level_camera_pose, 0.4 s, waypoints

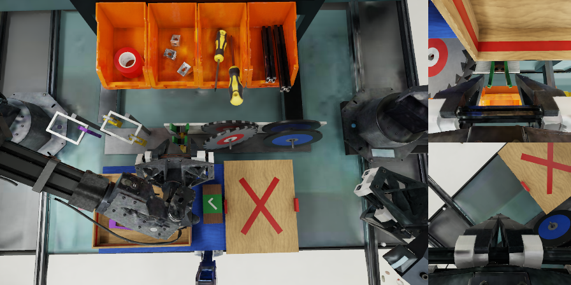R 278 443 -57, -17 97 -20, -76 0 65, 0. L -68 549 88, -1 71 71, -100 1 -3, 47. Camera 682, 2 99 16, 100 -2 0
R569611236483597480424500565000 L483637272499571571400501497047

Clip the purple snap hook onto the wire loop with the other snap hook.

R570611236483597480424500565000 L482628264499574567400505493049
